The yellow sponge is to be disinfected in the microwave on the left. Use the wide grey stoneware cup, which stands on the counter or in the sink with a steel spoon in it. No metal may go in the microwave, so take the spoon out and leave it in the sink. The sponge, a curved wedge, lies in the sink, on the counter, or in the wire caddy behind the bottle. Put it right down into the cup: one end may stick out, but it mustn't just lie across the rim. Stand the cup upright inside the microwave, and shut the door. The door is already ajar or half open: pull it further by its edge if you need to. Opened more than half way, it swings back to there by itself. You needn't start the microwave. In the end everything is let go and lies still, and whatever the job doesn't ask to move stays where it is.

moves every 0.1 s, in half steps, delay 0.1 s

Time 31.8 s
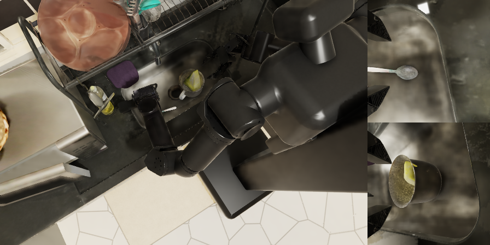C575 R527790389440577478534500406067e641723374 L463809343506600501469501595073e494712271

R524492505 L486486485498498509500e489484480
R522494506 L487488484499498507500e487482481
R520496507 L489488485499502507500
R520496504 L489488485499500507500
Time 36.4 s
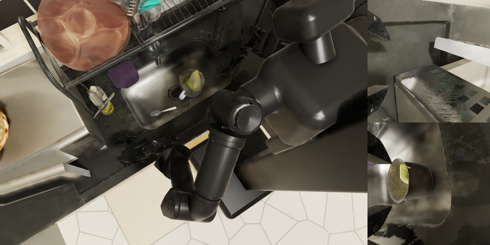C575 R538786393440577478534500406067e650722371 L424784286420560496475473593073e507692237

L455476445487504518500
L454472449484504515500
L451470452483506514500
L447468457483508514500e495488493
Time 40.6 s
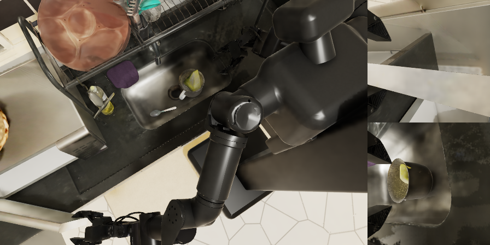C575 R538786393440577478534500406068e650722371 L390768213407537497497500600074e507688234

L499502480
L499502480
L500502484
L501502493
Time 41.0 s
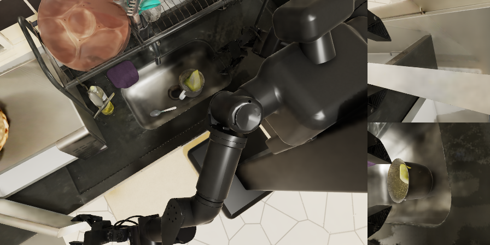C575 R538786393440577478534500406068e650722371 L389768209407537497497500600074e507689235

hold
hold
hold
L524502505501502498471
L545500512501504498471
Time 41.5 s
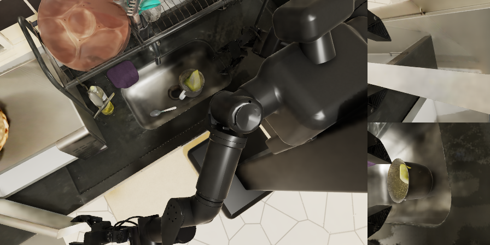C575 R538786393440577478534500406068e650722371 L390768210407537498498500600069e508688234

L562502517500506500477
L568504522500506500492
L563512534500510500500
L557516544499516502500
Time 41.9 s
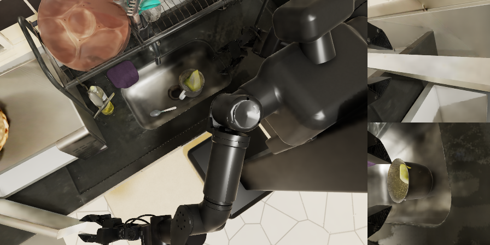C575 R538786393440577478534500406068e650722371 L402768215407536503503500600046e515686231

L546518553500518503500
L540520558500518503500
L533518563502520504500
L533518563502520504500
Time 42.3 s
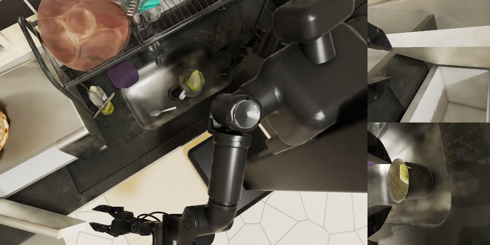C575 R538786393440577478534500406068e650722371 L410771227407534516517501598046e519688231

L533520560502518504500
L533520563502518504500e521530515
L531518562502520504500
L531516556502518504500
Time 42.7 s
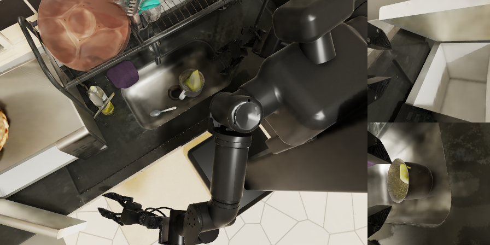C575 R538786393440577478534500406068e650722371 L417775240410531530532501595046e522693234

L531516559502520504500
L533518563502520504500
L531516562500520503500
L532516564502522501500
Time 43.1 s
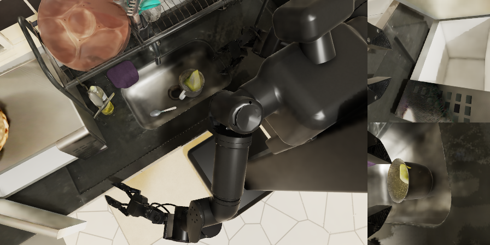C575 R538786393440577478534500406068e650722371 L423778252414529543545501589046e523697237

L531514562502524501500
L531514562500524503500
L530514563499522502500
L532514564500524500500
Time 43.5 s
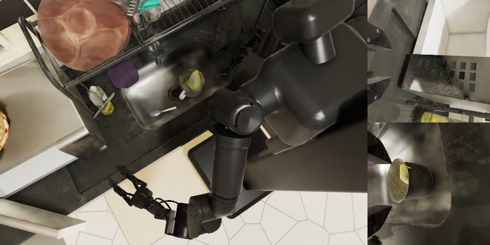C575 R538786393440577478534500406068e650722371 L430781265423528557560502580046e522701239

L532510564500526500500
L529510565499526502500
L529508567499526502500
L527508566500526500500
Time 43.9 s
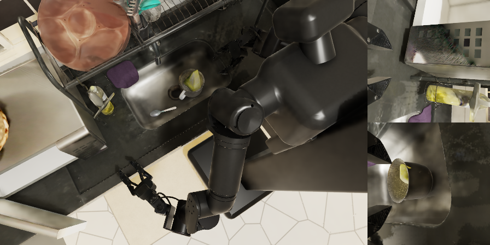C575 R538786393440577478534500406068e650722371 L436783278435529570574503568046e521703241

L529508565498528499500
L529508565497528500500
L529506565499528502500e491510511
L529506565500528500500e490510512
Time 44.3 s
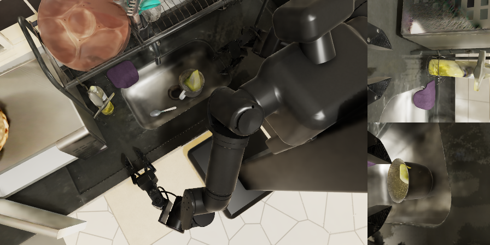C575 R538786393440577478534500406068e650722371 L443785291451530582586503550046e518704243

L524506563500526500500
L529508565497528500500
L527506566497528500500
L529506565497528500500
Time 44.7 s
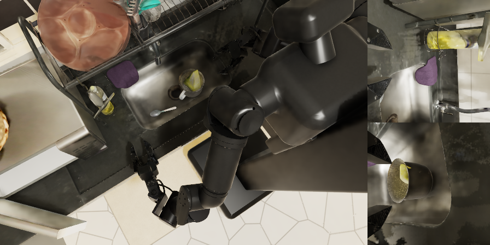C575 R538786393440577478534500406068e650722371 L449787303467532589594503534046e514705246

L530506569499528502500
L530506569499528502500
L529506567499528502500
L529506565499528502500
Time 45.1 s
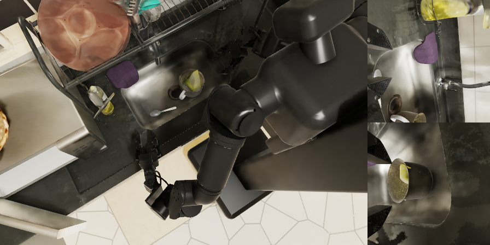C575 R538786393440577478534500406068e650722371 L456789316485533593599504514046e509706249

L530508566497528500500
L532510564497528500500
L532508564497528500500
L533512563497528500500
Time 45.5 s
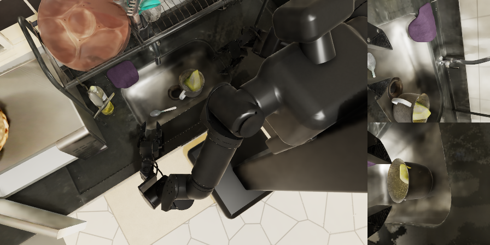C575 R538786393440577478534500406068e650722371 L463792328504536593600503494046e504708253

L536512563496528502500
L534514561496526502500
L536512560494526500500
L538516560493526502500
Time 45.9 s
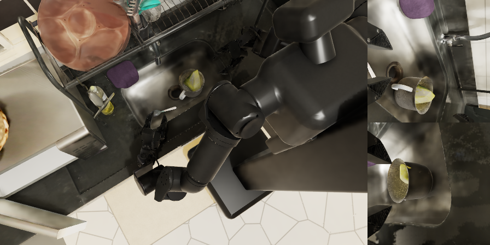C575 R538786393440577478534500406068e650722371 L472796339522540589597502475046e500710259

L540516558495526503500e488512529
L540516558493526502500e491514532
L538516560493524502500
L538514557495522503500
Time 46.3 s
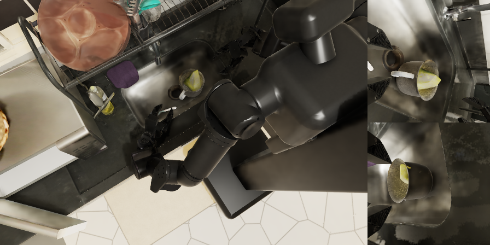C575 R538786393440577478534500406068e650722371 L480801349537547580591502458046e497711264

L527510536496514502500
L524508531497512500500
L527514526496514502500
L526512531496512502500
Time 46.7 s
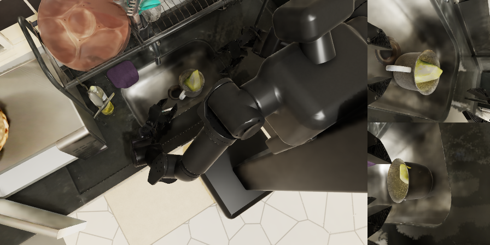C575 R538786393440577478534500406068e650722371 L486804356544550574586501448046e496713269

L520508523496508502500
L517504520499508502500
L515506516499508502500
L514506515499506502500
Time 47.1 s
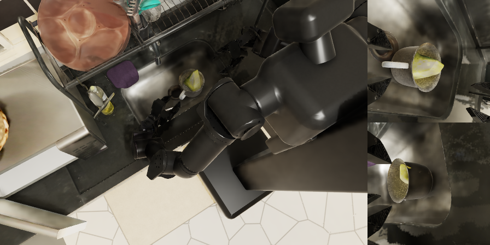C575 R538786393440577478534500406068e650722371 L489805359548552570583501444046e495713271

L514506512499504502500
L514504512499504502500
L512504513497506500500
L509502511
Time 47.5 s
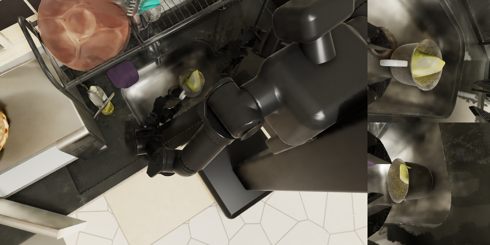C575 R538786393440577478534500406068e650722371 L491807360550554568581500441046e495714273

L506500508
L505500504
L503500503
hold
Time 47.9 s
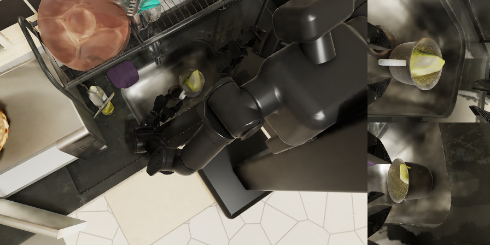C575 R538786393440577478534500406068e650722371 L492807361550554567580500440046e495715274

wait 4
L508512512502500501495
L517522523502500501495
L514516520
L510512519
L507516517
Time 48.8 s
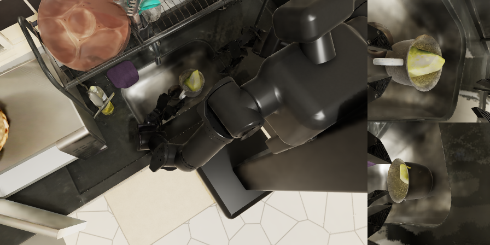C575 R538786393440577478534500406068e650722371 L494811365550554568580501440042e496717278

L511516518
L507510514
L505508512
L505508510
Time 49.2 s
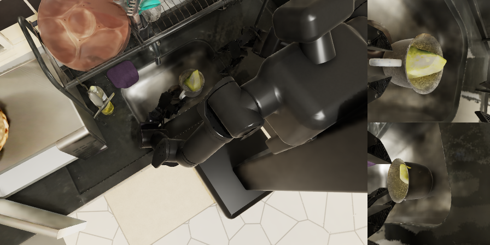C575 R538786393440577478534500406068e650722371 L496813367550554568580501440042e498718282

L506510511
L506510511
L506510511
L503506508
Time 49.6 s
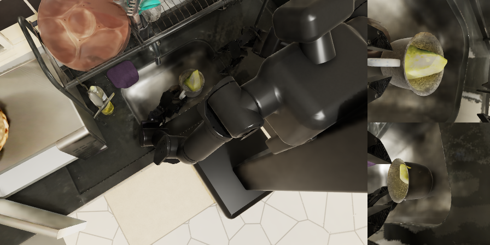C575 R538786393440577478534500406068e650722371 L498815369550554568580501440042e498719285

hold
hold
hold
hold
L498500499500500500460
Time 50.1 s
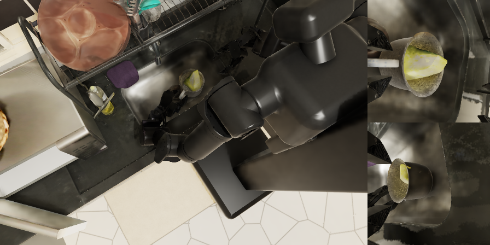C575 R538786393440577478534500406068e650722371 L498815370550554568580501440042e499719286

L498500499500500500460
L500500500498500499468
L500500500498500499487
L500500500500500500492
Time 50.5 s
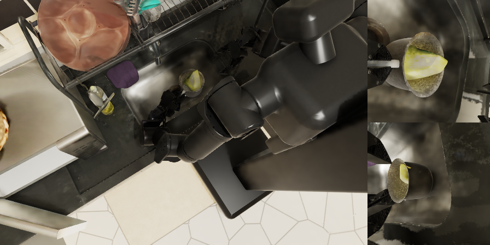C575 R538786393440577478534500406068e650722371 L498815370550554567580500440009e498719286

L500500500500500500492
L500500500500500500492
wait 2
L500482500
L500462500
L500450497
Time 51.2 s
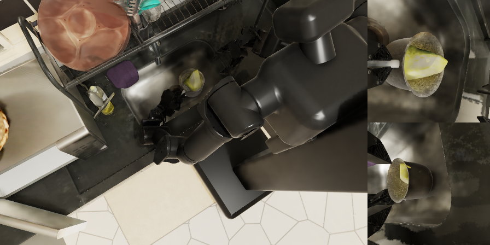C575 R538786393440577478534500406068e650722371 L498813370550555567580499440009e498718282

L498452496
L498472499
L497486500
L497494503
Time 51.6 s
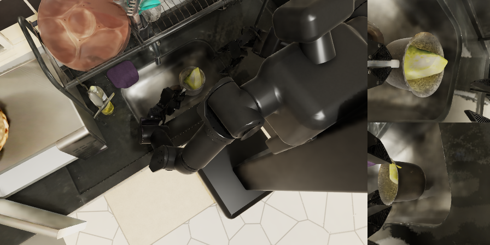C575 R538786393440577478534500406068e650722371 L498808369550555567580500440009e496715274

L497494503
L496494505
L496492505
L496494505
L499496502
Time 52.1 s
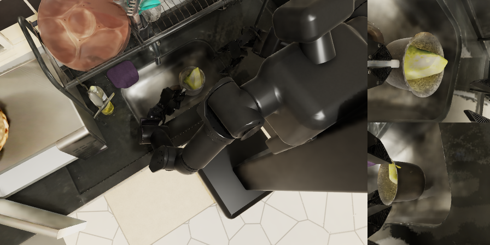C575 R538786393440577478534500406068e650722371 L498807369550555567580500440009e496715274

hold
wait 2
L490494499500486500492
L481488497500474500492
L481484486498466499492
